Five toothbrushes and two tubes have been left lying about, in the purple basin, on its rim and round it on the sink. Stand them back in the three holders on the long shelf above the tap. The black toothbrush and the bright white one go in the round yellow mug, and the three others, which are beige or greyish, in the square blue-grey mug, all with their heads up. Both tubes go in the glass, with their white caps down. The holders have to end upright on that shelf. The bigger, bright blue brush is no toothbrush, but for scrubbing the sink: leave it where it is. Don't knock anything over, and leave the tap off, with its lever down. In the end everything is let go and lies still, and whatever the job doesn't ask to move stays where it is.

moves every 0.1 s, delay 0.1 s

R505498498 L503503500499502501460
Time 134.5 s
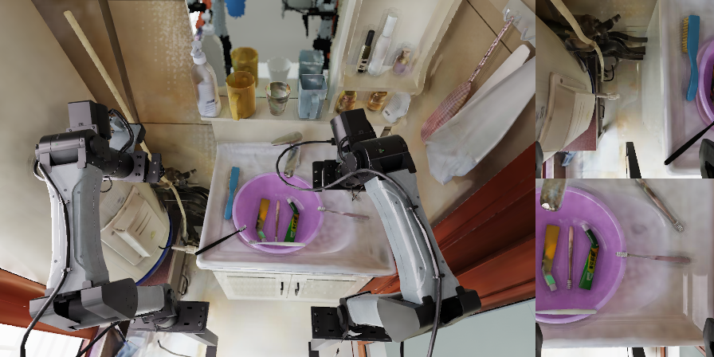C555 R538641351501590545600499498098 L416637352501586551600500497098

R510496495502501500500 L506505500498503501460
R519492490504501501500 L512510500495506503461
R526488485506500501500 L517514500493509504479
R531483480508500500500 L520519499491510505491
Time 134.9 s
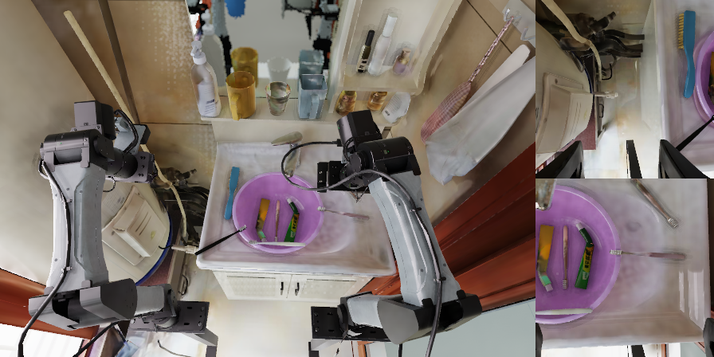C555 R543641349503590544600500494098 L419638352503587549600501493043

R531482478509498500500 L520521499490511506500
R526485481508497500500 L517518498491510506500
R524487480507497499500 L521521498490512507500
R524487479508497499500 L525525498489515508500
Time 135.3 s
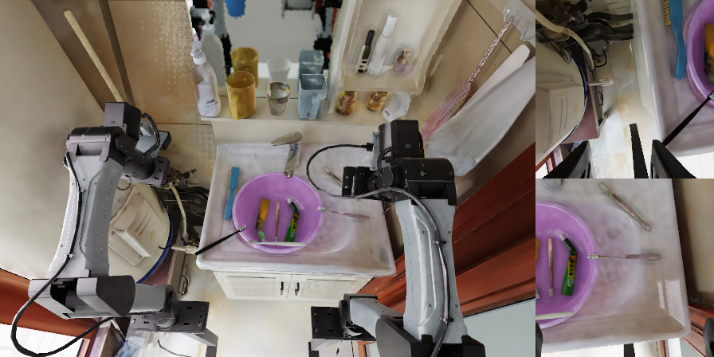C555 R556636343506585552599501487098 L427644352505592539598503481039

R517490483506496499500 L520521498491513507500
R511490485506495498500 L520522498490513507500
R509492486506495499500 L524523496490514508500
R507494489505495499500 L521521497491513507500
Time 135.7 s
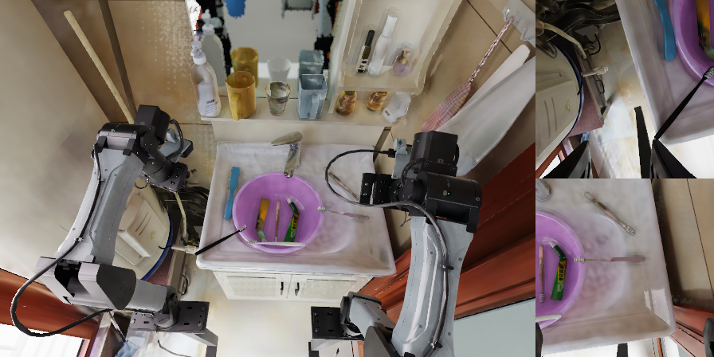C555 R564633337508582557599501484098 L435651351504596528594506466039

R504493490505495499500 L521523496490513508500
R503493491504495499500 L523524495490514508500
R502495492504496499500 L521522496491513507500
R498495495503495499500 L521524495491513508500
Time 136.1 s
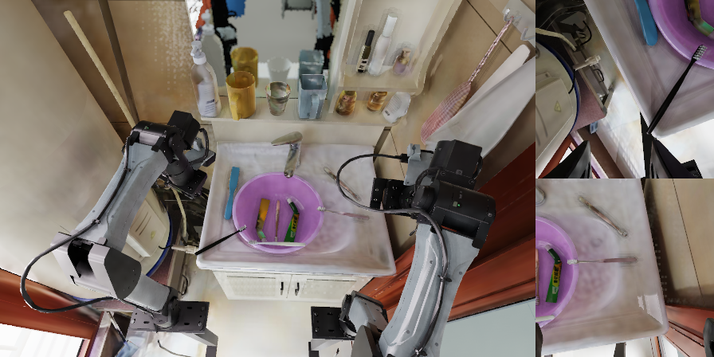C555 R568631334509580559598502483098 L444659350501599517587507452039

R495496498503495499500 L523526494491515508500
R496497499502496499500 L521523494491514507500
R496497499502497499500 L521526494490514507500
R497497499502497499500 L522527494491514508500
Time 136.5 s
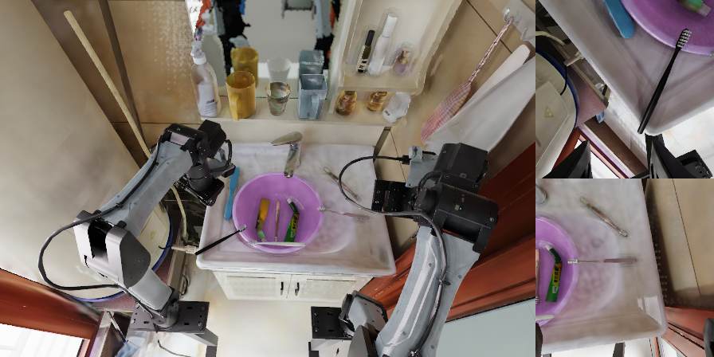C555 R568631333508579560599502485098 L452667349496600507579507439039

R497497499502497499500 L521525494492514507500
R498498500 L521528493491514507500
L520529493492514507500
L517526494493512506500
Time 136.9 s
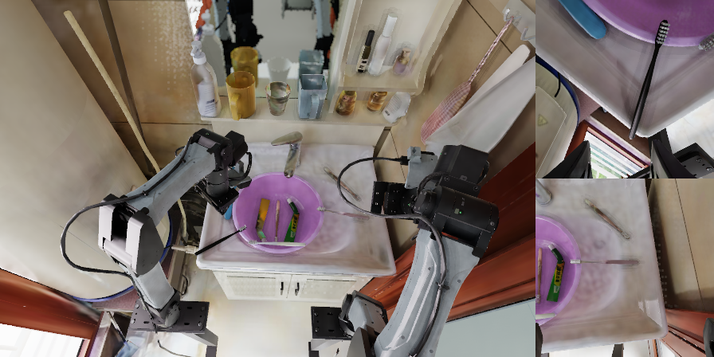C555 R567630333507578562599501487098 L460675346490599497569505428039

L514524495494511505500
L511521497496509504500
L511520497496509504500
L509518497496508503500
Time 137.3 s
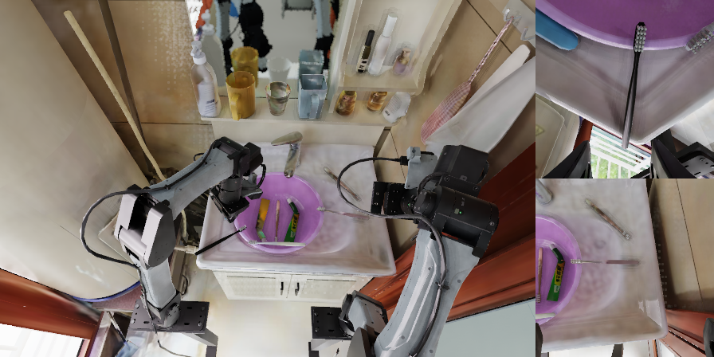C555 R566630333507578562599501488098 L465683344484598491562503421039

L505512499498506502500
L503511499499505502500
L503511499499504501500
L503512498499504502500
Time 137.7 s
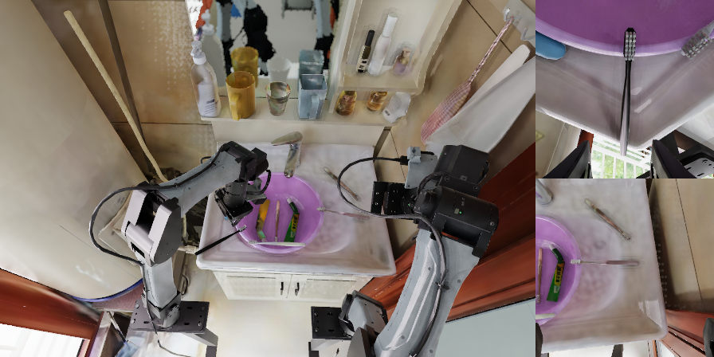C555 R567630333507578562599501488098 L467686344482598489558502419039

L502512498498504502500
L503512499498504502500
L503512499499504501500
L502510499499504501500
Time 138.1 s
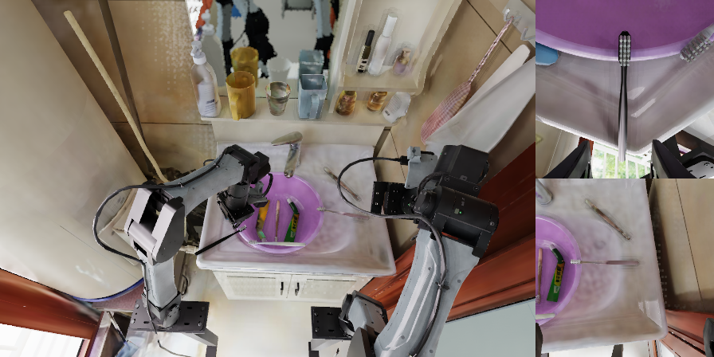C555 R567630333507578562599501488098 L467689343481597488557501418039

L501507499499504501500
L501505500499503501500
L501504500
L501504501
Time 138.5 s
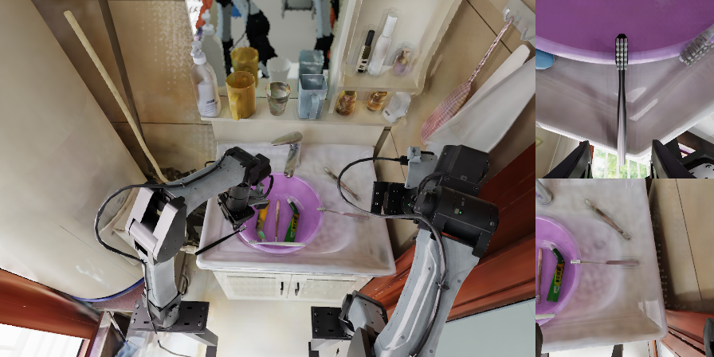C555 R567630333507578562599501488098 L468690343481597488556501417039

L501504501
L501503501
hold
hold
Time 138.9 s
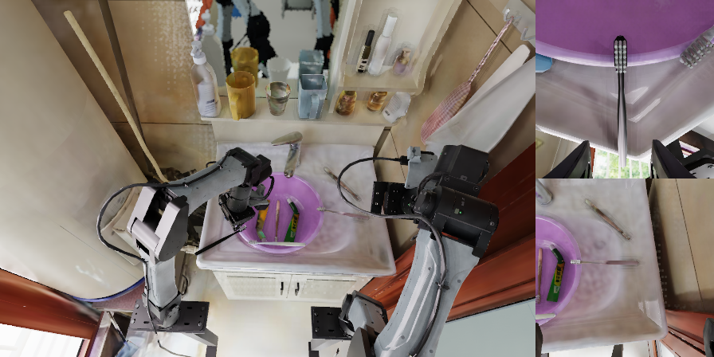C555 R567630333507578562599501488098 L468691343480597488555501416039

hold
hold
L499506499
L497512498
L493521495
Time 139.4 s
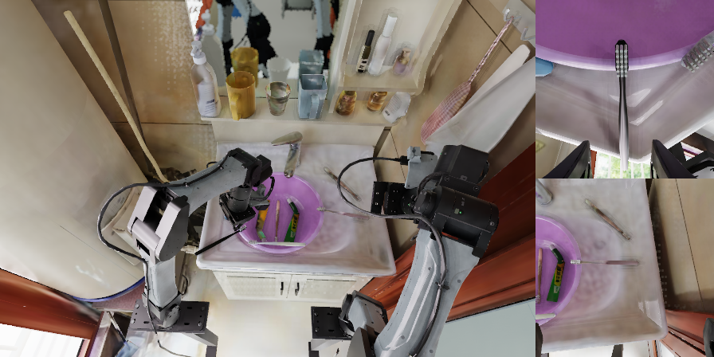C555 R567630333507578562599501488098 L468692343480597488554501416039

L491525494
L492518495
L492514496
L494513498
